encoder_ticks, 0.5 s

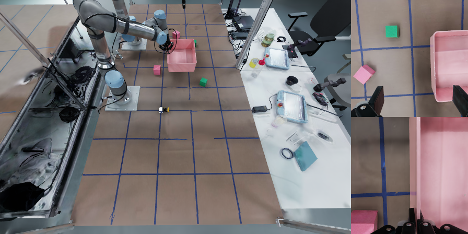R joints 125 -83 114 -128 -95 -56, 361 12 153, 13 0 -99, 99 1 13, 5. L joints -89 -87 -87 -89 89 3, 499 247 406, 11 -2 -99, -3 -100 1, 87. Camera 429 -1117 1012, 0 49 -87, 100 0 0
3470,1101,3350,588,962,1411,5,1038,1064,1063,1031,3060,2085,87

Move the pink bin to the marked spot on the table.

3468,1137,3382,522,963,1409,0,1038,1064,1063,1031,3060,2085,87
